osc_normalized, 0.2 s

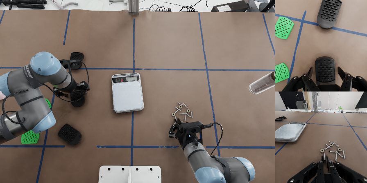R 315 -217 15, 70 12 -71, 17 -99 1, 13. L 450 273 14, 0 0 -100, 23 -97 0, 88. Camera 192 -21 786, 33 -1 -94, 0 -100 1

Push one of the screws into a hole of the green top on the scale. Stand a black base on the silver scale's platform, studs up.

[0.003, -0.001, -0.001, 0.000, 0.000, 0.000, 1.00, 0.000, 0.000, 0.000, 0.000, 0.000, 0.000, -0.15]
